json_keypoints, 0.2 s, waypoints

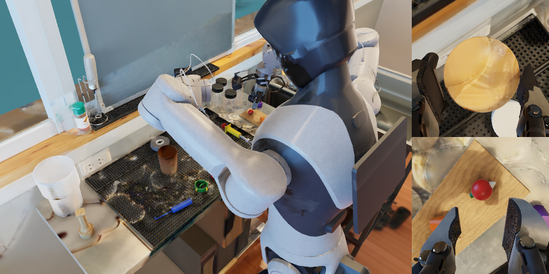R 424 -336 62, 16 14 -98, 64 -77 0, 41. L 568 -85 126, 62 -42 -67, -56 -83 0, 70. Camera -282 681 903, 54 -55 -64, -71 -70 0
{"right": {"points": [405.3, -351.8, 179.4, 404.7, -312.1, 62.1, 444.1, -359.0, 62.0]}, "left": {"points": [493.5, -34.4, 206.0, 542.2, -122.1, 126.2, 592.8, -47.6, 126.0]}}

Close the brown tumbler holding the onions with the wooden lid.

{"right": {"points": [405.3, -352.0, 179.4, 404.2, -311.4, 62.1, 444.6, -359.7, 62.0]}, "left": {"points": [493.4, -33.5, 197.3, 553.9, -103.7, 117.2, 581.3, -63.0, 117.2]}}
